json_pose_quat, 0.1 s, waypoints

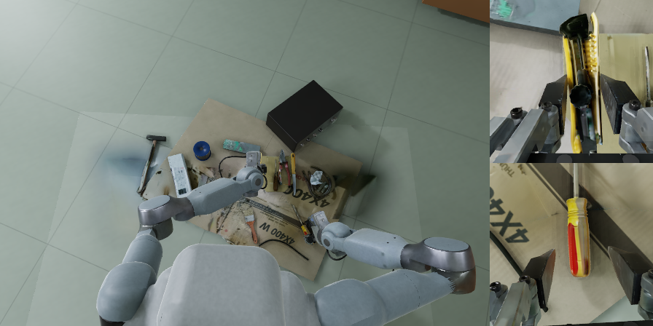R 271 -303 56, 15 8 -98, 45 -89 -1, 50. L 563 -71 74, 51 -12 -85, 0 -99 14, 28. Camera 55 -20 1461, 35 1 -94, 5 -100 1
{"right": {"position": [0.271, -0.303, 0.056], "rotation": [0.023, -0.969, -0.233, -0.084], "gripper": 0.050}, "left": {"position": [0.563, -0.071, 0.074], "rotation": [0.068, 0.963, 0.017, 0.261], "gripper": 0.028}}

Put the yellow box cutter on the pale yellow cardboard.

{"right": {"position": [0.270, -0.301, 0.055], "rotation": [0.021, -0.969, -0.231, -0.087], "gripper": 0.049}, "left": {"position": [0.564, -0.070, 0.068], "rotation": [0.067, 0.963, 0.012, 0.260], "gripper": 0.000}}
